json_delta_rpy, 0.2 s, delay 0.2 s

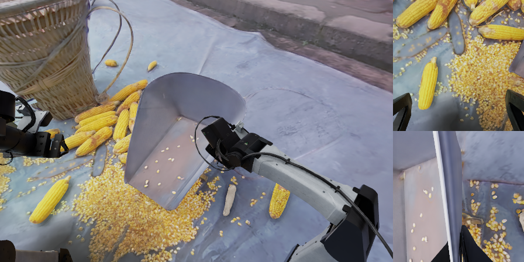R 336 -131 237, 69 3 -72, -45 -76 -46, 3. L 277 399 305, 47 1 -88, 1 -100 -1, 98. Camera -119 -35 798, 70 -2 -72, -1 -100 2

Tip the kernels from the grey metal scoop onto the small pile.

{"right": {"position": {"x": -2.3, "y": 2.2, "z": 2.0}, "rotation": {"roll": -0.8, "pitch": -0.6, "yaw": 0.0}, "grip": 0.00}}
